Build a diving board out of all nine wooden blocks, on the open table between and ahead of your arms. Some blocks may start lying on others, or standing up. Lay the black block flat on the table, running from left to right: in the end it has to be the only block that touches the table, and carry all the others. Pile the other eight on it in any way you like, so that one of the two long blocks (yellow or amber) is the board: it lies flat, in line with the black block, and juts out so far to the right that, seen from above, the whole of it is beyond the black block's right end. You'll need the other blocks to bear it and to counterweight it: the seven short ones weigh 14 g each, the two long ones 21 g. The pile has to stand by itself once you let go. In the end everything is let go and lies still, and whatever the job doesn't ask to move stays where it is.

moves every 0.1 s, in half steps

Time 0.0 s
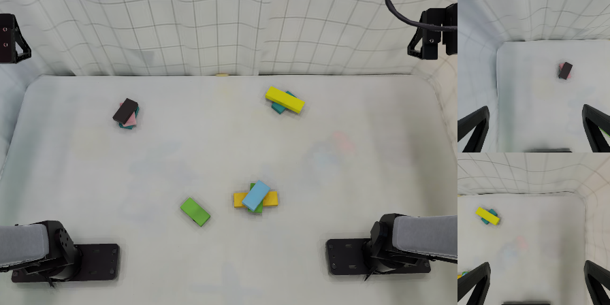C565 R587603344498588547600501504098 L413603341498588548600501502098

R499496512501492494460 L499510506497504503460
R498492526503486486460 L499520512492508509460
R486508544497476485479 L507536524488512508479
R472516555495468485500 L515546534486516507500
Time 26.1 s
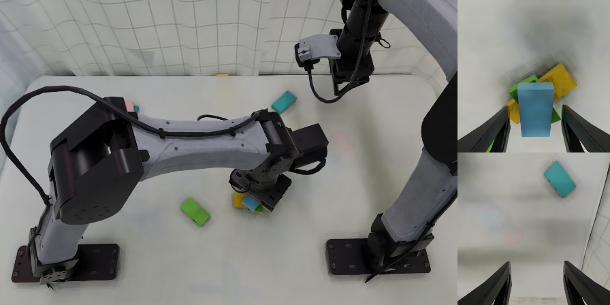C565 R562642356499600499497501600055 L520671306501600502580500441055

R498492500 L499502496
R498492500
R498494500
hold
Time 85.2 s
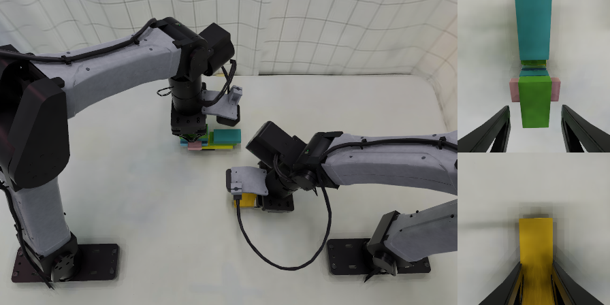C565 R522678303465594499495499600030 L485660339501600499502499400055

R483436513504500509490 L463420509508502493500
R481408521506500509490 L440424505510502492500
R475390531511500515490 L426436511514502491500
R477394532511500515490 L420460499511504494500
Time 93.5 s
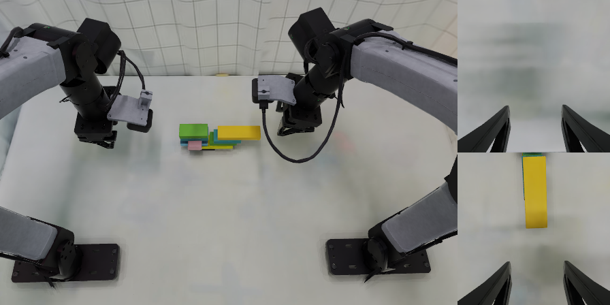C565 R533653338465594501500499600055 L444655333502600500503500400055

R540490496506494501500
R532490495504496501500
R526492495
R521496496
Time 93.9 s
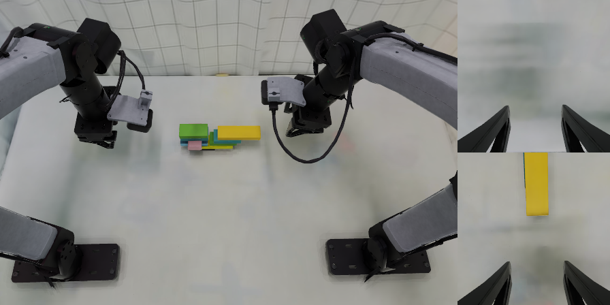C565 R537654338465594501499499600055 L444655333502600500503500400055

R521500496502498500500
R521500498
R521500498500498500500
R516498499
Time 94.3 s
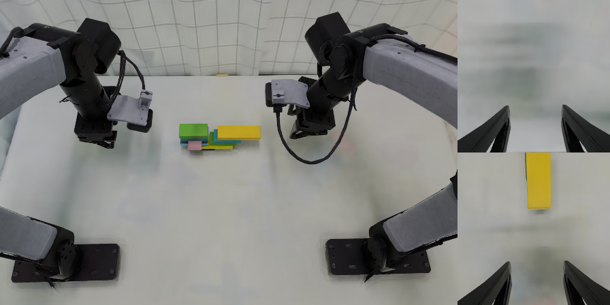C565 R539655338465594500499500600055 L444655333502600500503500400055

R513498499
R511498498
R511498498
R509498498
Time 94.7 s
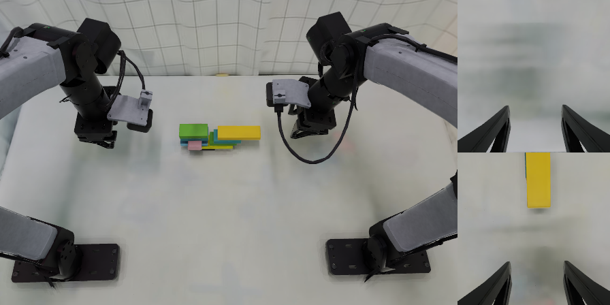C565 R540655338465594500498500600055 L444655333502600500503500400055

R509498496
R509498496
R509498496
R509496498
R509496498
R508496500
R506496499
R506496499
R506496499
R506496499
R506496499
R504496499
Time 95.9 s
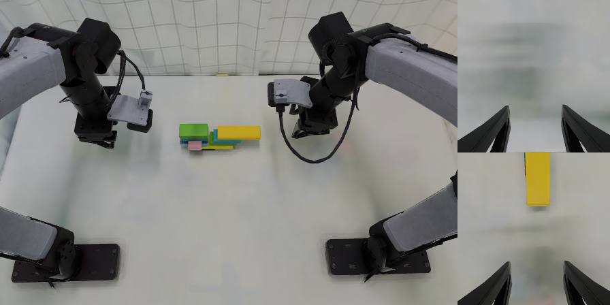C565 R541656338465594500498499600055 L444655333502600500502500400055

R502496498
R500496498
R500496498
R500496498
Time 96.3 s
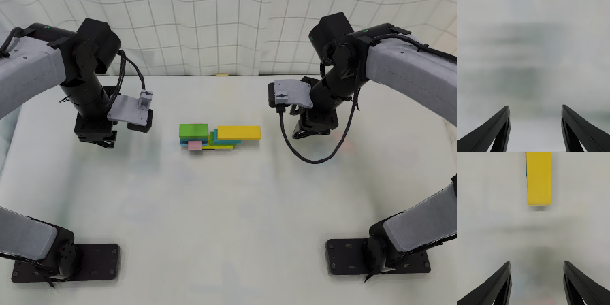C565 R541655338465594500498499600055 L444655333502600500502500400055

hold
hold
hold
hold
hold
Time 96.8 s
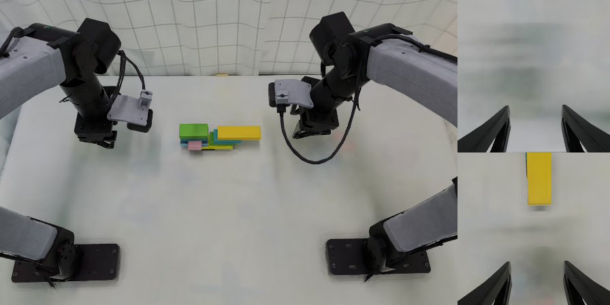C565 R541655338465594500498499600055 L444655333502600500502500400055

hold
hold
hold
hold
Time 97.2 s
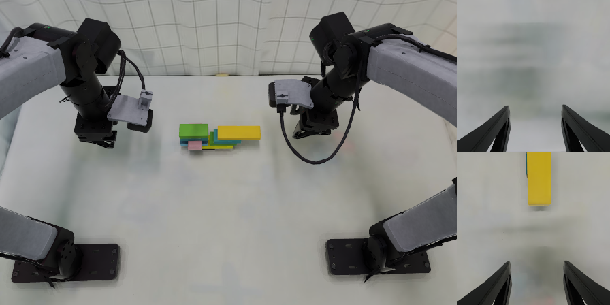C565 R541655338465594500498499600055 L444655333502600500502500400055

hold
hold
hold
hold
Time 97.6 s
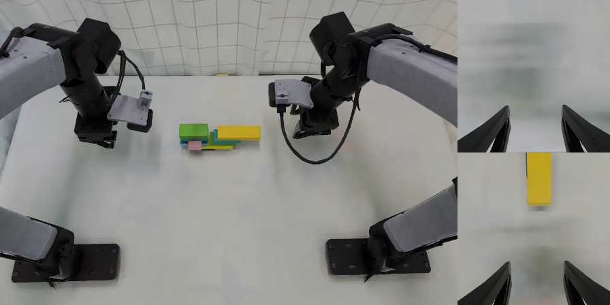C565 R541655338465594500498499600055 L444655333502600500502500400055

hold
hold
hold
hold
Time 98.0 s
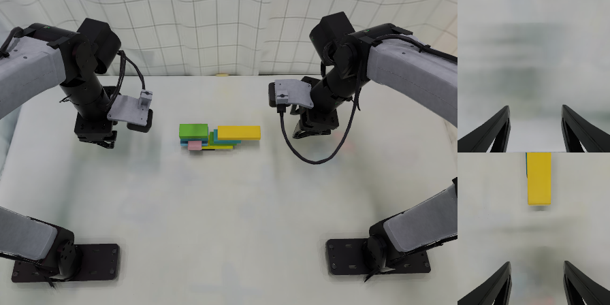C565 R541655338465594500498499600055 L444655333502600500502500400055

done
